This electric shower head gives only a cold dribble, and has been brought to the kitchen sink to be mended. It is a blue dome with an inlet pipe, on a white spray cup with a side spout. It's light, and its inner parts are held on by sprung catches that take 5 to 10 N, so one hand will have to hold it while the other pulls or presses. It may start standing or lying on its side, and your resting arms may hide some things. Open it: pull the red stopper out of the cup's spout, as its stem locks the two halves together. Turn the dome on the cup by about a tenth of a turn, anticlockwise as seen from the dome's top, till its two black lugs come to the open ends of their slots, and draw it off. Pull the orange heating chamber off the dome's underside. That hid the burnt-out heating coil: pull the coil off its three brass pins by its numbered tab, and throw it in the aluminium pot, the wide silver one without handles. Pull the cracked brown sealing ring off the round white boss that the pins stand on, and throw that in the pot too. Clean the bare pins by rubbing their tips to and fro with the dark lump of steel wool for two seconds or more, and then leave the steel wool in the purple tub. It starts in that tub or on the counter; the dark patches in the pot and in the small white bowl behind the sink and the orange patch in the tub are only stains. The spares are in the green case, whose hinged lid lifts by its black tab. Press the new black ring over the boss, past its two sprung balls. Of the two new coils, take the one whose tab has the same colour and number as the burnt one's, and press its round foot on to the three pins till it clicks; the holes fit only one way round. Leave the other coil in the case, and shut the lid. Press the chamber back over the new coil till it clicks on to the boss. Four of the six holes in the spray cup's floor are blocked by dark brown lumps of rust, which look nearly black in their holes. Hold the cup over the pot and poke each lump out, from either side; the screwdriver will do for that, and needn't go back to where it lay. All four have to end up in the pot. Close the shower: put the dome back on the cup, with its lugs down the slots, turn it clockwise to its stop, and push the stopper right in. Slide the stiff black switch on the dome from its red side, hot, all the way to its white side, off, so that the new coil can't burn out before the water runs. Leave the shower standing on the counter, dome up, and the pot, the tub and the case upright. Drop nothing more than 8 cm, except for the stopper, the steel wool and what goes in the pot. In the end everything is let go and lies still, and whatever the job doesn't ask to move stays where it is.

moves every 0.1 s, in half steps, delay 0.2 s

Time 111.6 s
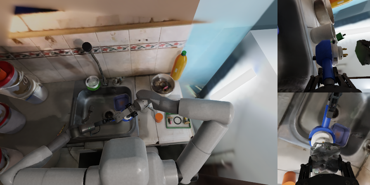C563 R479719326466593513446469578052e573633292 L454740322588526539534407487024e359680239

R456524561503502508490e472542547
R445534576503504510490e465558556
R437546589505508511490e458574561
R434562593503510512490e454590563
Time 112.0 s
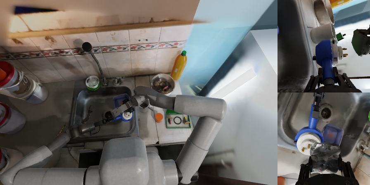C563 R473721336462591517448464578052e570639298 L454740322588526539534407487024e359680239

R434576593500512514490e453606559
R439592589498516514490e450618550
R446610580497518512490e449626538
R459624570495520509490e449628526
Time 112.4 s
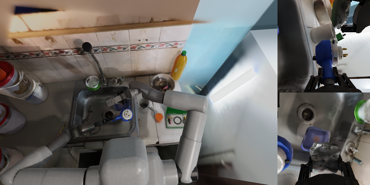C563 R460732357456587524458457580052e561657309 L454740322588526539534407487024e359680239

R471638557493524507490e452630512
R485644541491524505490e456624499
R495644522488522503490e461614489
R503636508488520501490e466598482
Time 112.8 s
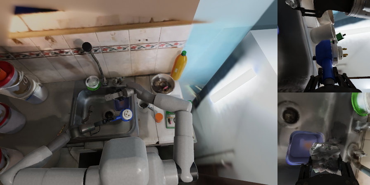C563 R453756372455584530473455585052e551681314 L454740322588526539534407487024e359680239

R506618497490516501490e472580481
R507592489492512499490e480560481
R505556491494508499490e487536488
R499522494e493514495
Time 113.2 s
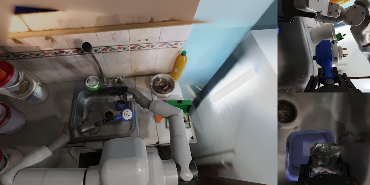C563 R454780375459586530485461591052e545699311 L454740322588526539534407487024e359680239

R498506498
hold
R496500498
R496500498
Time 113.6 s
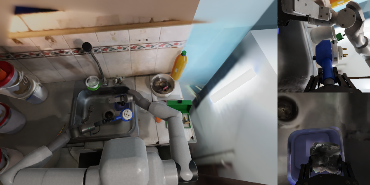C563 R455785374460587529487463592052e544703310 L454740322588526539534407487024e359680239

R496502498
hold
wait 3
R500500500500500500521
R500500500500500500520
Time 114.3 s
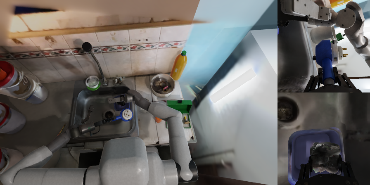C563 R455785374459587529487463592052e544703310 L454740322588526539534407487024e359680239

R500500500500500500517
hold
hold
hold
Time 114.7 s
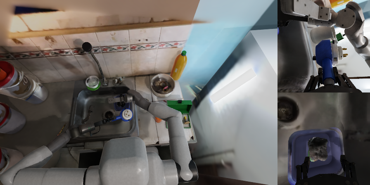C563 R455785374459587529487463592070e544703310 L454740322588526539534407487024e359680239

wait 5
R507490505e508494503
R528466516502500502500e529478508
R555430531e559456511
R584396542503500504500e586436508
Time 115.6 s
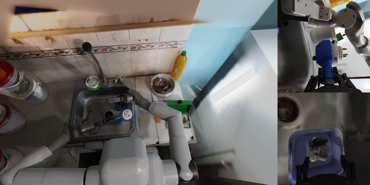C563 R455784374459586529487463592071e546701310 L454740322588526539534407487024e359680239

R596366540505500509500e607420501
R608346527507502511500e619410486
R608336507507500511500e625408469
R603336484507498513500e619412452
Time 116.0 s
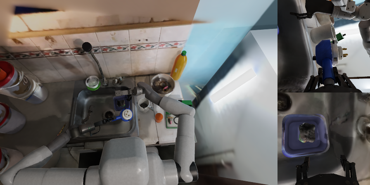C563 R471763380455584530489461592071e562689310 L454740322588526539534407487024e359680239

R593344467507498513500e610422437
R580362453505496513500e597438431
R561386449505496511500e579454433
R546416455505498509500e557468444
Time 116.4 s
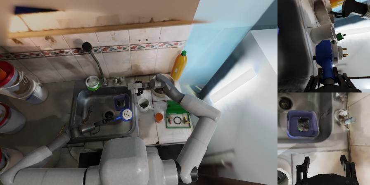C563 R490732375446578532492458590071e585673301 L454740322588526539534407487024e359680239

R526450469503498506500e535482464
R514480488e514494484
R504496497
hold
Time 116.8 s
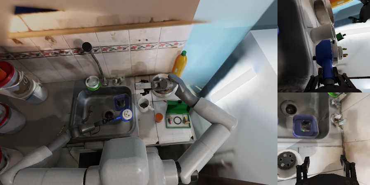C563 R498717368441574533493455589071e595667292 L454740322588526539534407487024e359680239

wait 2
R511512489497500494500e502496496
R542542467488500480500e510488487
R582576435480502467500e517478474
R618596403471504456500e527472461
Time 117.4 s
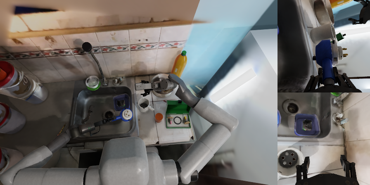C563 R500719366444577530491458590071e596666290 L454740322588526539534407487024e359680239

R640600378464506451500e530472453
R644588362459510455500e530474449
R632570355459512459500e528480449
R609550362464512467500e526486453
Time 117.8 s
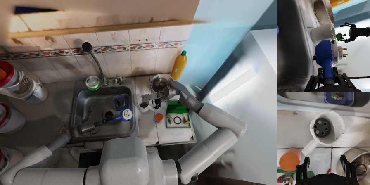C563 R525738344472595511484484597071e601662283 L454740322588526539534407487024e359680239

R578534387470510478500e519492462
R545518429481506488500e511496475
R517504474493502495500e505500493
R504500497
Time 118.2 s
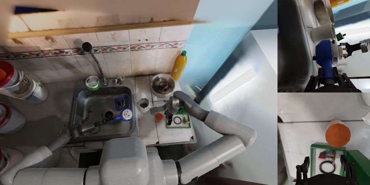C563 R545748319492599489491511599071e605659275 L454740322588526539534407487024e359680239

hold
hold
hold
hold
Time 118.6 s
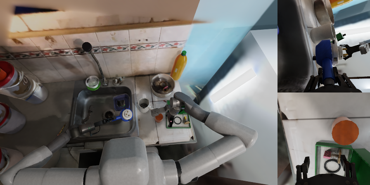C563 R546748317494599487492513599071e607660273 L454740322588526539534407487024e359680239

R527506511506514497500e512512483
R585520532515540490500e533540446
R631530536520560486500e542560416
R611528517513552492500e533552425
R550514502504524497500e514526463
R510504497
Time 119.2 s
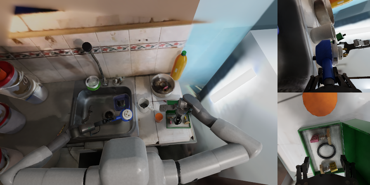C563 R564752323499600499521501598071e611666264 L454740322588526539534407487024e359680239

hold
hold
hold
hold
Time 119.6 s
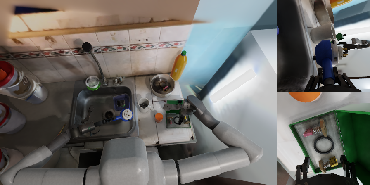C563 R568754323500600500527500596071e613669260 L454740322588526539534407487024e359680239

R500512500
R500524500
R500530498
R500532498
R500522498
R500522498
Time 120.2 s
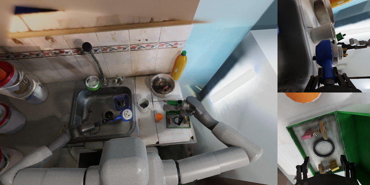C563 R568758323500600500527500596071e613670261 L454740322588526539534407487024e359680239

R500526500
R500532498
R500532498
R500522498
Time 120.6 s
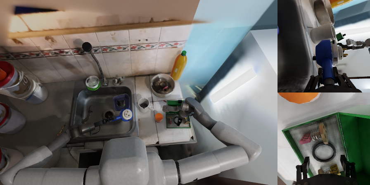C563 R568763323500600500527500596071e612670262 L454740322588526539534407487024e359680239

R500514498
R500510500e502510498
R500506498500500500460e502510496
R500504496500500502460
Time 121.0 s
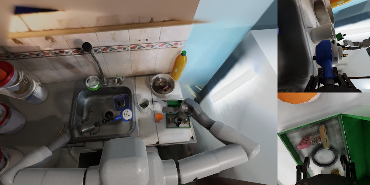C563 R568767323500600500527500596071e612671264 L454740322588526539534407487024e359680239

R500502500500500500460
R500502500500500500460
R500502500500500500460
hold
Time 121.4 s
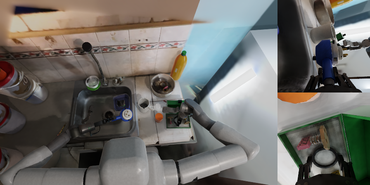C563 R568767323500600500527500596059e612672263 L454740322588526539534407487024e359680239

R498488500
R498476500
R500470502
R500468504
R498466504
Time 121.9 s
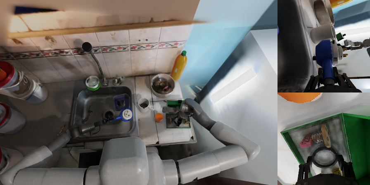C563 R568765322500600499527501596059e612672263 L454740322588526539534407487024e359680239

R498466504
R500474504
R492476503505500505490
R484476500509500509490
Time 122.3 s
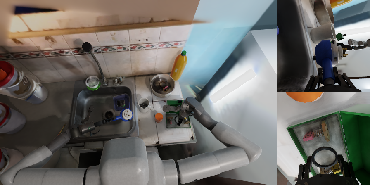C563 R568759322500600499527501596059e613671260 L454740322588526539534407487024e359680239

R480474498511500511490
R480474498511500511490
R480474498509500509490
R486482498505500507490
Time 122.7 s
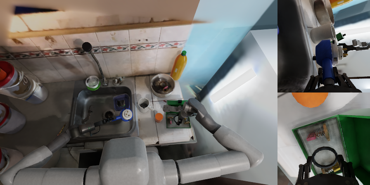C563 R565754322494600505527497596059e614673256 L454740322588526539534407487024e359680239

R486482498507500507490
R482478496509500509490
R478474495509500511490
R478474497509500511490
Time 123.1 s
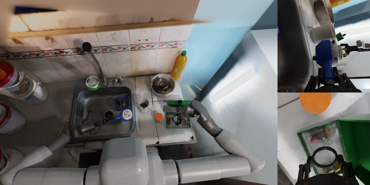C563 R562751321489599510527494596059e615675251 L454740322588526539534407487024e359680239

R480476498511500509490
R488484501507500505490
R496494502
hold
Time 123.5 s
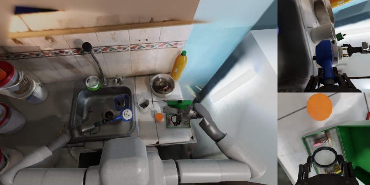C563 R558747320483597515528490596059e616678245 L454740322588526539534407487024e359680239

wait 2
R495496505e500498504
R484490514504492500490e500490518
R469482526506480499490e497478538
R451476536508470497490e493466558
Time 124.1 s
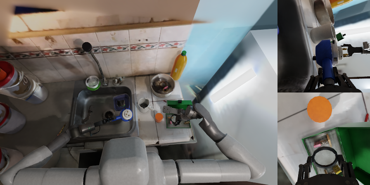C563 R557746321482597516527489596059e615678246 L454740322588526539534407487024e359680239

R434472542512464497490e487456573
R418466547515458496490e478444582
R406458547515454496490e467432589
R391456539515452496490e455426591
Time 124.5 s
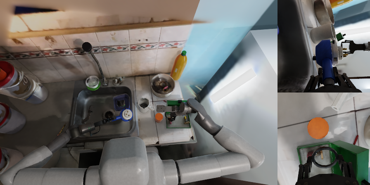C563 R545741328478596519505482598059e613670258 L454740322588526539534407487024e359680239

R384458530515452496490e443420586
R375462517515450496490e430416582
R376466507512450497490e421416573
R378472495510452497490e412420562
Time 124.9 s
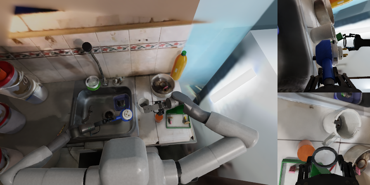C563 R522732335473594520471472592059e604656275 L454740322588526539534407487024e359680239

R383478488510458497490e407424551
R392486477506462497490e405432539
R405492472504466497490e410440529
R419496472504470497490e417450520
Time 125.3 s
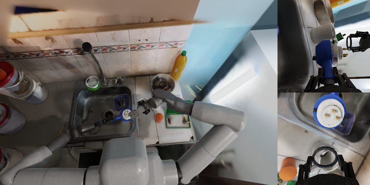C563 R497727333467593517443466575059e587640287 L454740322588526539534407487024e359680239

R437500474504476497490e430462512
R454502480502484498490e447472506
R473502489500492498490e468484502
R492500499e488494501
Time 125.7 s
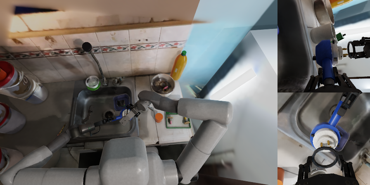C563 R481726327465593512429466562059e572631291 L454740322588526539534407487024e359680239

hold
hold
hold
hold
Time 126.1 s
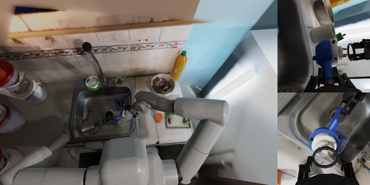C563 R479726326466593511428466560059e568629292 L454740322588526539534407487024e359680239

R498506500
R496514502
R494518501
R496516502
R498514502
R498514502e503516512
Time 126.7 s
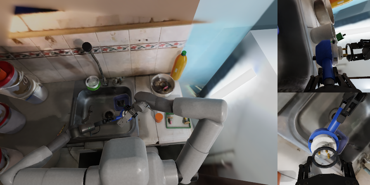C563 R477728326466593511428466560059e567630293 L454740322588526539534407487024e359680239

R498514502e503516512
R496510500
R498508502
R498508502
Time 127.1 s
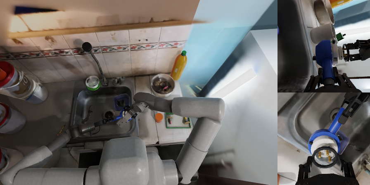C563 R477731327466593511427466560059e567632295 L454740322588526539534407487024e359680239

R498510500
R498510500
R500510502
R500508502
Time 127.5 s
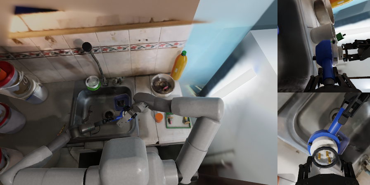C563 R476732327466593511428466560059e566633295 L454740322588526539534407487024e359680239

R500508502
R498510500e501512510
R498510500e503514510
R498508500
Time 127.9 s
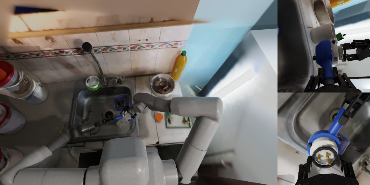C563 R476733327466593512428466560059e566633296 L454740322588526539534407487024e359680239

R498508500
R498506500
R500504500
hold
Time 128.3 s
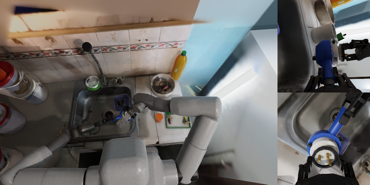C563 R476734327466593511428466560059e566635297 L454740322588527539534407487024e359680239

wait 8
R498504500
R498506500
R498508500
R498506500 L498504502
R498506502 L496506503
R498506502 L498504502
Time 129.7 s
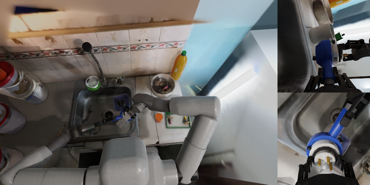C563 R475736327466593511428466560059e565636298 L454739322588525539533406487024e359680239

R498506502 L498502502
R498506502
hold
hold
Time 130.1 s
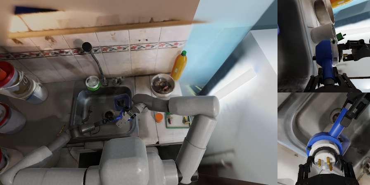C563 R475737328466593511428466560059e565636299 L454740322588527539534407487024e359680239

hold
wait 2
R502500500500502498514
R502500500500502498514
R500500500500500500511
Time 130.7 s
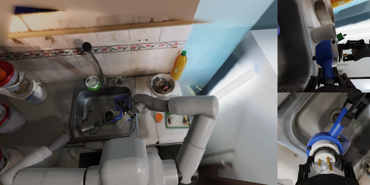C563 R475737328466593512428466560059e564636299 L454740322588527540534407487024e359680239

hold
hold
hold
hold
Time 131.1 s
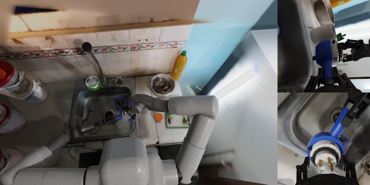C563 R475738328466593512428467561071e564636299 L454740322588526540534407487024e359680239

R504488498
R508476497
R510470497
R508468497 L498504502
R508468497 L498504502
R508468497 L498504502
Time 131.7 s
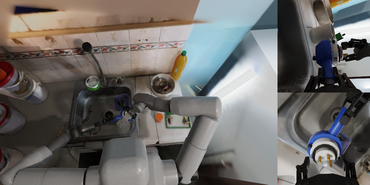C563 R476734327466593511428467561071e566635297 L454739322588526539533407487024e359680239

R508474497
R504484498
R502494500
hold
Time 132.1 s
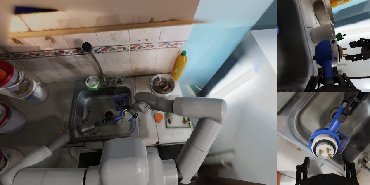C563 R478729327466593512428466561071e569633294 L454740322588526539534407487024e359680239

hold
R504498500e504500498
R516500500502496500500e517504494
R536502500502488498500e533512490
R557506499500484496500e550520486
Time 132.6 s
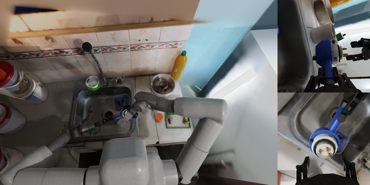C563 R479728327466593512427466560071e570633294 L454740322588526539534407487024e359680239

R571510498502482496500e563528479
R587520494502478496500e574536473
R602526488501474492500e578542467
R613534485501474488500e579548459
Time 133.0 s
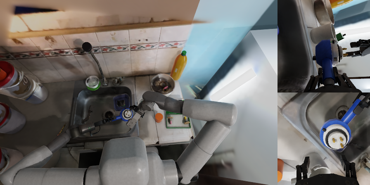C563 R491729327467594510419467548071e581637290 L454740322588526539534407487024e359680239

R619540482504474486500e578554453
R626544477504474482500e575560445
R624546473504474480500e569562442
R618546472502476480500e560562439
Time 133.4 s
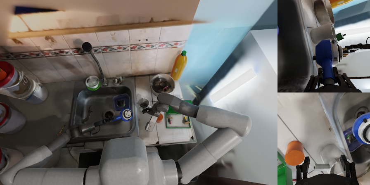C563 R515736324475597507408474529071e596647281 L454740322588526539534407487024e359680239

R612546471502478480500e552560438
R602542474504480480500e542556439
R588536474504484482500e533548444
R571528480504488484500e524540453
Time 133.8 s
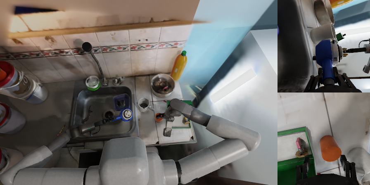C563 R540745320490599508401489510071e608659270 L454740322588526539534407487024e359680239

R550520486501492488500e516530466
R527512489501496494500e509518479
R511506495e503508490
hold
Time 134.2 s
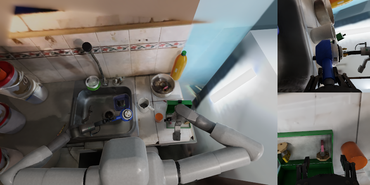C563 R553750317500600510400499502071e612666262 L454740322588526539534407487024e359680239

hold
hold
hold
R500512502500500500476
R500524504500500500476
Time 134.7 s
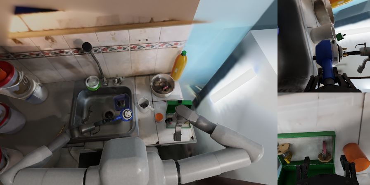C563 R554751316500600510400500501071e613667261 L454740322588526539534407487024e359680239

R500518500498500500484
R500520498498500500471
R500526502498500500473e499514510
R502524500498500500483e499518508
